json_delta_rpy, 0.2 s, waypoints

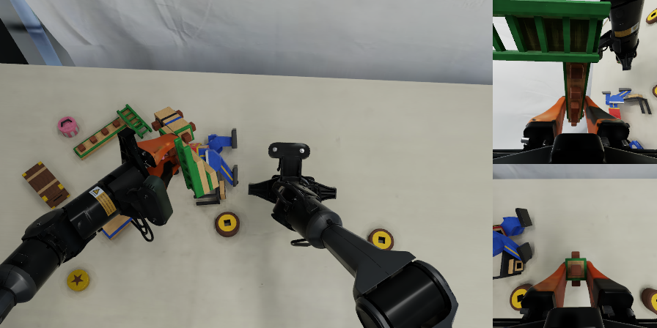R 403 -114 88, 55 -4 -84, -3 -100 3, 31. L 363 94 290, 76 -62 -21, -37 -14 -92, 31. Camera -17 -42 989, 46 2 -89, 4 -100 0

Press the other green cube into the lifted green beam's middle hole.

{"right": {"position": {"x": 9.4, "y": 7.8, "z": 16.8}, "rotation": {"roll": -2.3, "pitch": -4.2, "yaw": 12.1}, "grip": 0.00}, "left": {"position": {"x": -2.0, "y": -2.9, "z": -1.4}, "rotation": {"roll": -1.8, "pitch": 1.4, "yaw": -0.5}, "grip": 0.00}}
